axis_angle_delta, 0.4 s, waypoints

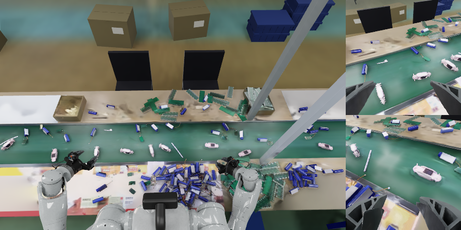R 368 -349 124, 68 42 -60, 47 -88 -9, 47. L 361 409 281, 76 -29 -57, -38 -93 -3, 79. Camera -89 -37 1340, 55 -2 -83, -2 -100 1

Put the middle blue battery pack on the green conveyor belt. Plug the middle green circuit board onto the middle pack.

right position: 2.6 13.1 -3.5; rotation: 0.31 0.39 0.87 14.8; gripper: 4.6
